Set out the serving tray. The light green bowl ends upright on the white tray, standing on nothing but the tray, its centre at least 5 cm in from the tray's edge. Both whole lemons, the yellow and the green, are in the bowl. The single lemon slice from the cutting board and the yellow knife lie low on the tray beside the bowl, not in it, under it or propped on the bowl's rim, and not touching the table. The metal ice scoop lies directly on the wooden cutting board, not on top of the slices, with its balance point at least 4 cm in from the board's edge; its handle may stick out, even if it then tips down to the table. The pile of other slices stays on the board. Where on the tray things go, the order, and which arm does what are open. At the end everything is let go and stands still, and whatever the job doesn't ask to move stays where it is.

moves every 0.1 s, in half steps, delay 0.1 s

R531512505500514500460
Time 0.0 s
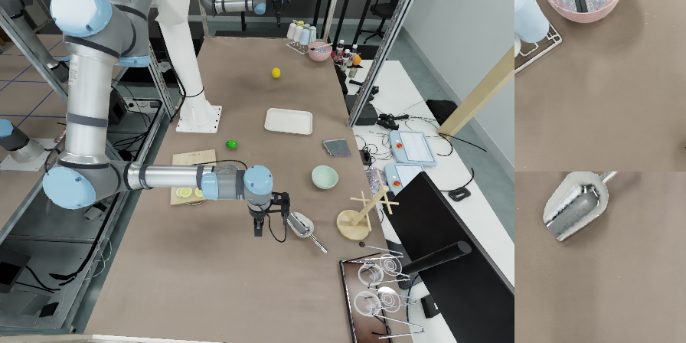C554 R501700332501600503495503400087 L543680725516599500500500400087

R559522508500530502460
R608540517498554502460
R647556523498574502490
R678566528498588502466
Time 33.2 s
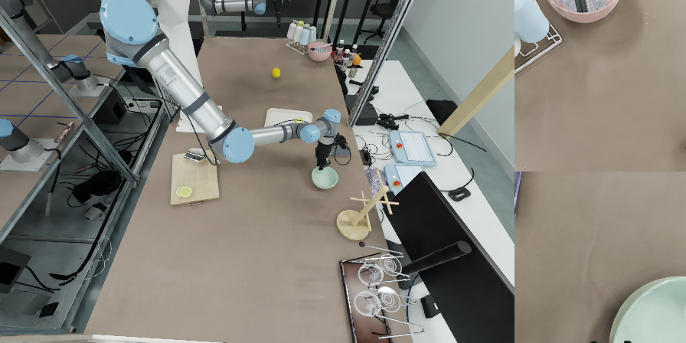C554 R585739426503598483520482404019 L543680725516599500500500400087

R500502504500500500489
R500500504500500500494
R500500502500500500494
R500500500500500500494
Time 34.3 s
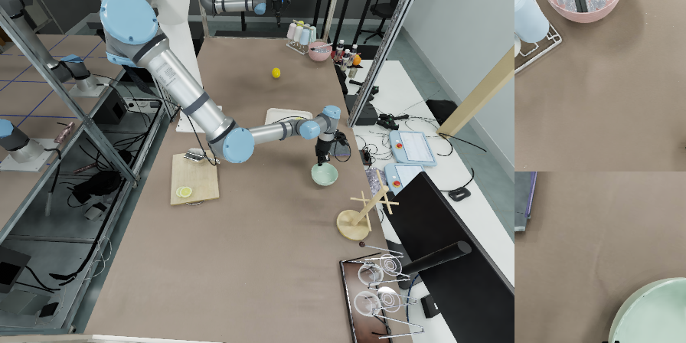C554 R584734429503598483520482404006 L543680725516599500500500400087

R429432664
R417456690
R413470704
R411480710
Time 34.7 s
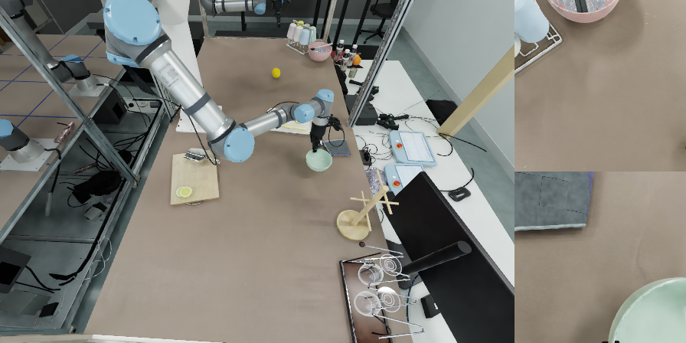C554 R576726447503598482520482404006 L543680725516599500500500400087

R409486712
R410490714
R410492714
R410494716
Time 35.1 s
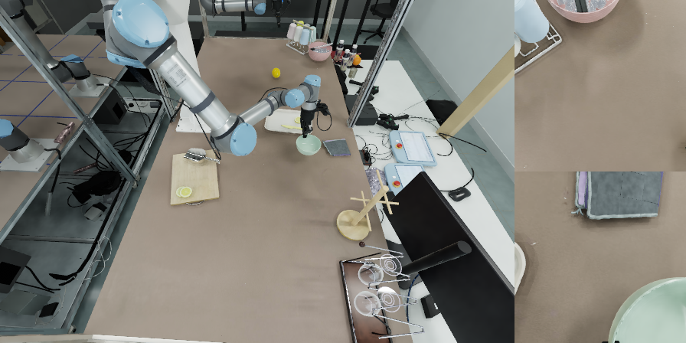C554 R565724473503598482520482404006 L543680725516599500500500400087

R410494716
R410494716
R408494715
R407494713
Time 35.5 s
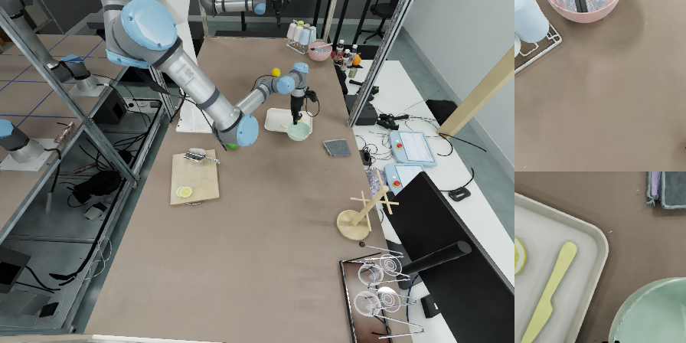C554 R553723502503598483520482404006 L543680725516599500500500400087

R408494715
R410500714
R410506714
R413526706
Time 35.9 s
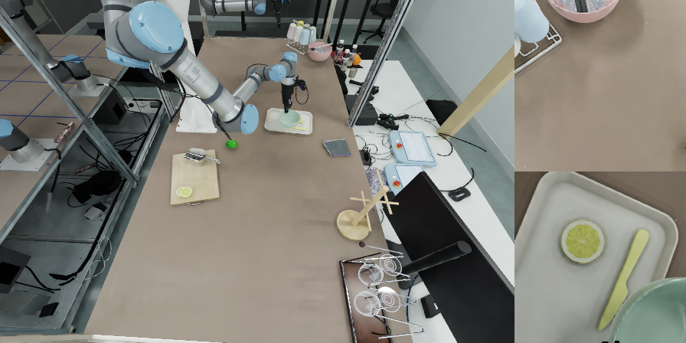C554 R542723528503598483520482404006 L543680725516599500500500400087

R416544700
R434566658
R452582616
R469574572
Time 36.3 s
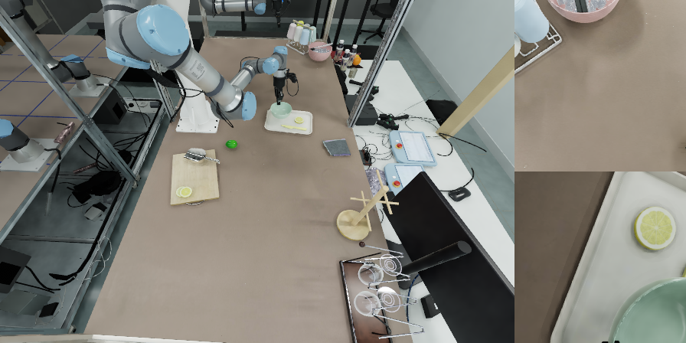C554 R533730550503598482520482404006 L543680725516599500500500400087

R482560540
R492542521
R497526510
R500516504500500500522
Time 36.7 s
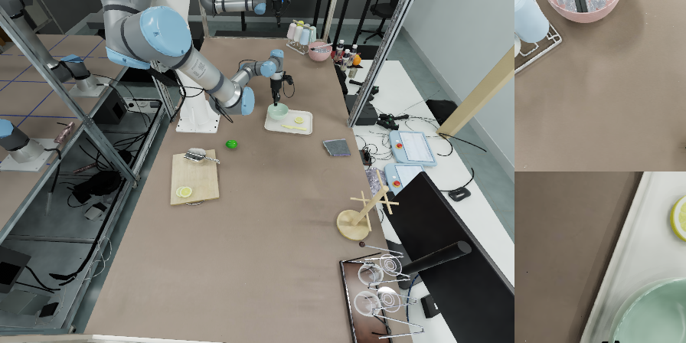C554 R531737555503598482520482404006 L543680725516599500500500400087

R500508502500500500522
R500504502500500500522
R500502502502500500522
R502500502502500498516
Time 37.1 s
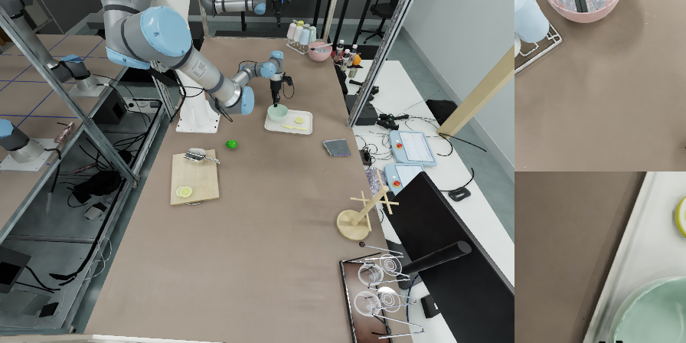C554 R531738555503598482520482404027 L543680725516599500500500400087

hold
hold
hold
hold
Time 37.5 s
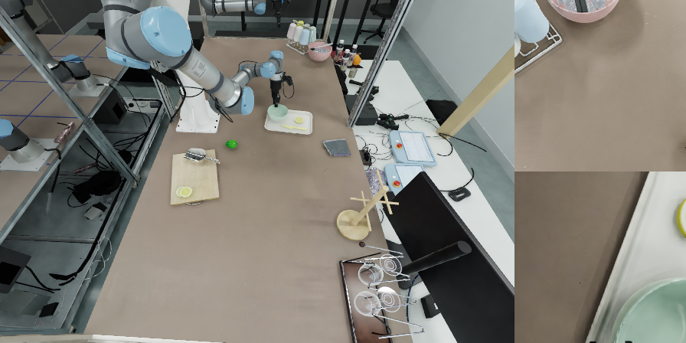C554 R531738555504598483520483404028 L543680725516599500500500400087

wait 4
R496470504
R495438509
R466412481500502502500
R439394450504502502500
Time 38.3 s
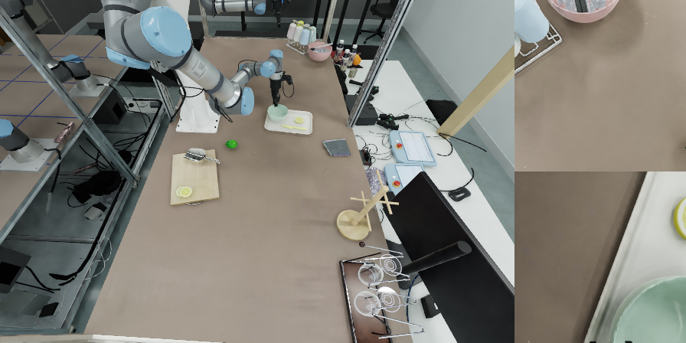C554 R530735556504598483520483404028 L543680725516599500500500400087

R408406407506504501500
R384426373508504501500
R368452351508504501540
R355472340508504503540
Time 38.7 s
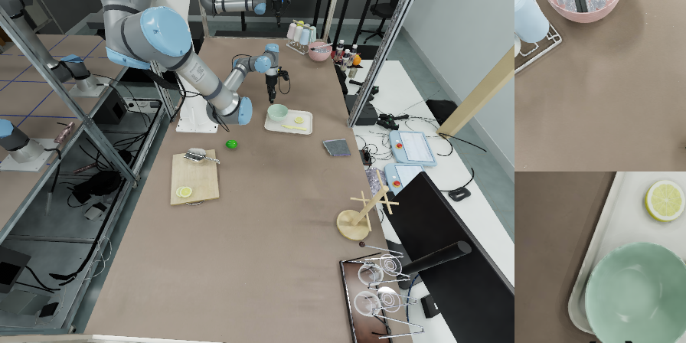C554 R521724547503599485519485403028 L543680725516599500500500400087

R352486332510504503540
R350492331510504503540
R350496329510504501540
R350498329510504501525
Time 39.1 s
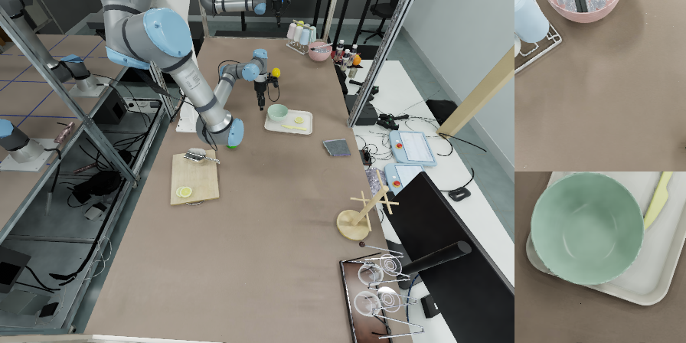C554 R503722527502599489518489402060 L543680725516599500500500400087

R351498328510504501510
R351498328510504501510
R352498330510504503505
R352498330510504503500
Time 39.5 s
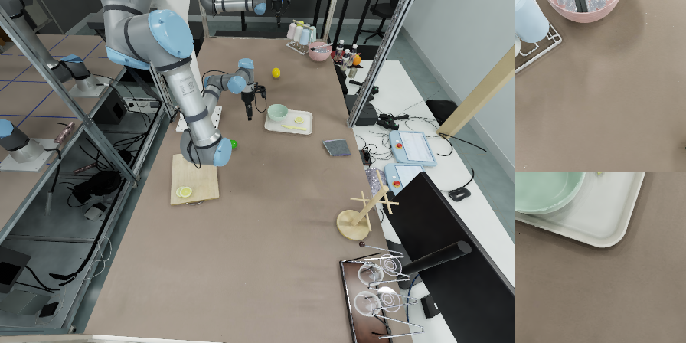C554 R485723506502600493516493402078 L543680725516599500500500400087

R354496334510504503500
R358496338510504501500
R377496360508504501500
R395496380506504501500
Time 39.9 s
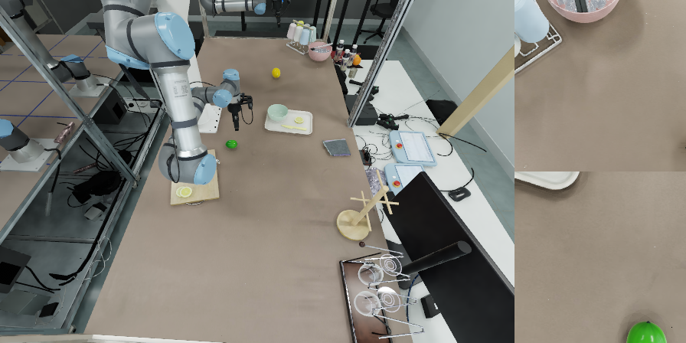C554 R465723483500600498514498401078 L543680725516599500500500400087

R429496419
R457496450
R477496474
R489498489
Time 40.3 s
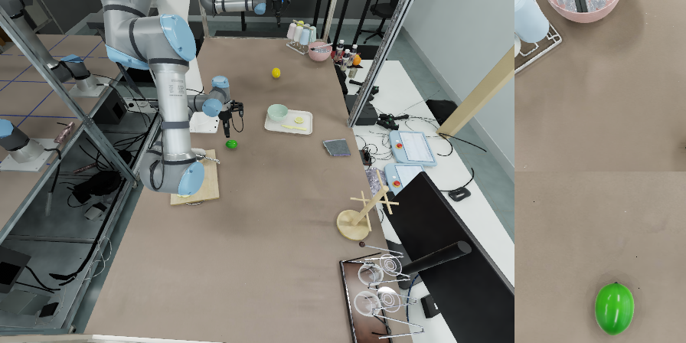C554 R457723474500600499513499401078 L543680725516599500500500400087

R495498494
hold
hold
hold
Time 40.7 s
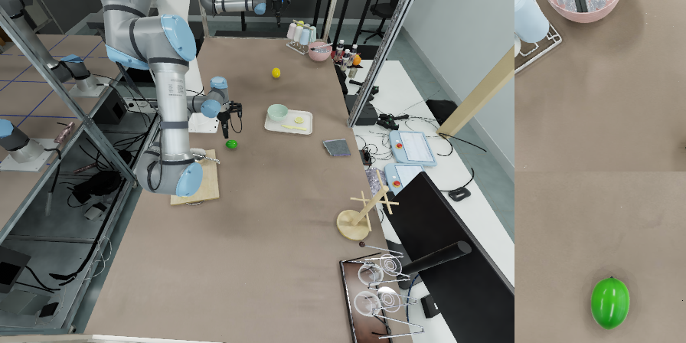C554 R456722473500600499513499401078 L543680725516599500500500400087

hold
hold
hold
hold
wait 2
